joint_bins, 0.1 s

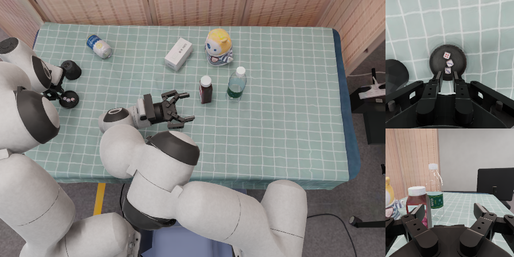R joints 71 54 -24 -98 -40 79 101, 443 -52 135, 15 -99 1, -99 -15 0, 85. L joints 15 32 7 -113 -6 144 86, 569 482 61, 0 0 -100, -97 26 0, 19. Camera 39 -48 1071, 32 -1 -95, -6 -100 -1

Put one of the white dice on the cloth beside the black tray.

128 128 128 128 128 128 128 255 128 130 128 129 128 129 127 58
